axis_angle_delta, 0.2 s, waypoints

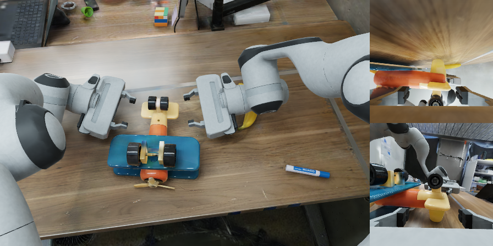R 592 -40 87, 1 99 -16, 99 1 12, 77. L 619 144 73, -31 -93 -19, 94 -33 8, 77. Camera 5 57 882, 56 -8 -82, -14 -99 0

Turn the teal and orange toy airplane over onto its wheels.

right position: -0.1 0.0 0.1; rotation: -0.88 0.43 0.18 0.4; gripper: 7.8
left position: 0.2 0.5 1.5; rotation: -0.87 -0.48 -0.15 3.0
